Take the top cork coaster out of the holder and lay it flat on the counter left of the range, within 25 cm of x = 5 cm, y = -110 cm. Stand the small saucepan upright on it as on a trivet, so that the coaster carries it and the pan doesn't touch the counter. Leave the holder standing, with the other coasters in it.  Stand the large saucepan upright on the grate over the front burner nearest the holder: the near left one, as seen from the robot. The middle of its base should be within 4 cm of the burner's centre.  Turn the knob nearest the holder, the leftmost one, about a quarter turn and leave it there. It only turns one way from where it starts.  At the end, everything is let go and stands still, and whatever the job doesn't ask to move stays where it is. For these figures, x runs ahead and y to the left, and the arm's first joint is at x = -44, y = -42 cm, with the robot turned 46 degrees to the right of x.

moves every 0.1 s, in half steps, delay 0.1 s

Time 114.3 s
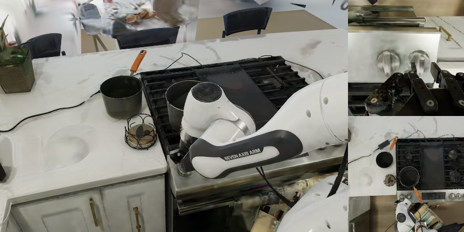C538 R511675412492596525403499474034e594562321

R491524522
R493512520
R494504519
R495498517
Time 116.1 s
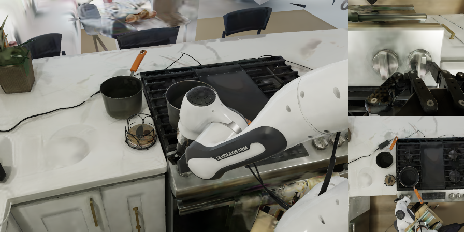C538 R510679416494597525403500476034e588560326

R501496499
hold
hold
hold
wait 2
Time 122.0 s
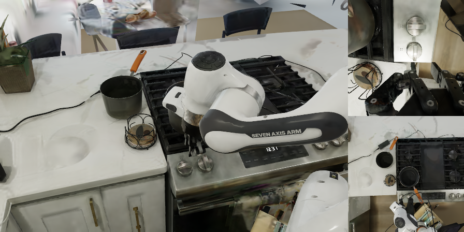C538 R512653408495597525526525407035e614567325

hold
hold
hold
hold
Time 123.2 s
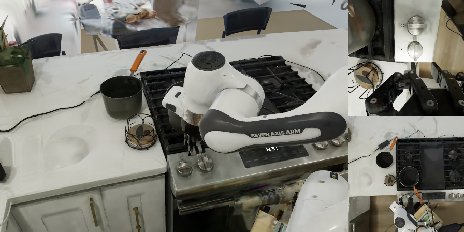C538 R512653409494597525526526407035e613567325

hold
hold
hold
hold
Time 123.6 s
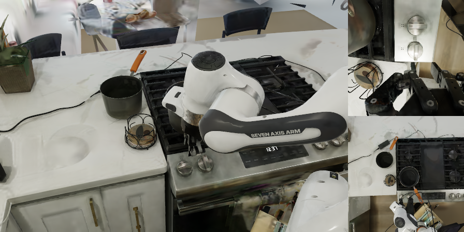C538 R512653409494597525526526407035e613567325

done
